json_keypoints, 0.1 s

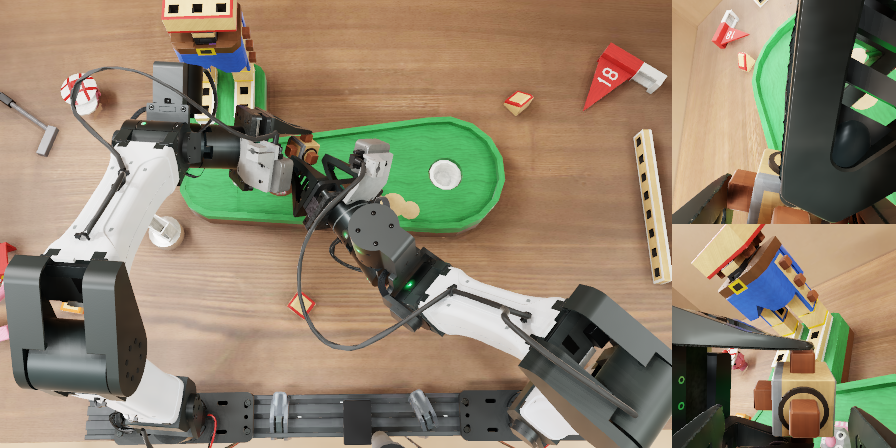R 335 59 177, 83 52 -19, 30 -72 -63, 59. L 360 77 164, 15 -87 -46, -79 18 -59, 54. Camera 32 22 907, 28 1 -96, -1 -100 -1
{"right": {"points": [234.5, -3.4, 199.3, 322.5, 87.2, 201.6, 346.6, 30.5, 151.7]}, "left": {"points": [341.9, 181.6, 219.3, 331.1, 83.4, 141.7, 389.6, 70.4, 185.6]}}

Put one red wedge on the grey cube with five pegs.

{"right": {"points": [243.6, 3.1, 196.0, 331.0, 94.3, 196.4, 354.8, 37.9, 147.2]}, "left": {"points": [341.8, 181.6, 219.5, 336.2, 82.3, 145.7, 384.4, 71.6, 181.9]}}
